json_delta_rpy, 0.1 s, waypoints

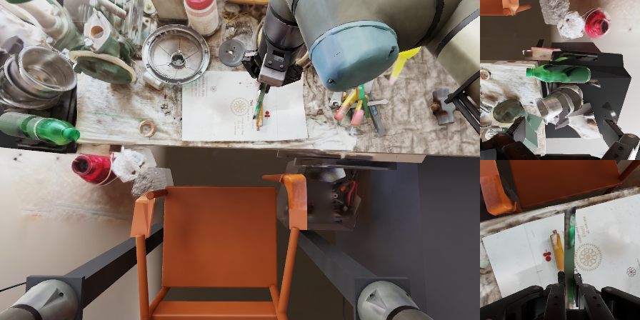R 600 -123 138, -11 9 -99, 27 96 5, 12. L 371 538 410, 46 1 -89, 1 100 2, 87. Camera 374 -61 625, 8 0 -100, 0 -100 0

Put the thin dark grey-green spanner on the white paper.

{"right": {"position": {"x": -5.7, "y": 133.5, "z": -8.7}, "rotation": {"roll": -4.1, "pitch": -4.9, "yaw": 14.4}, "grip": 0.00}}
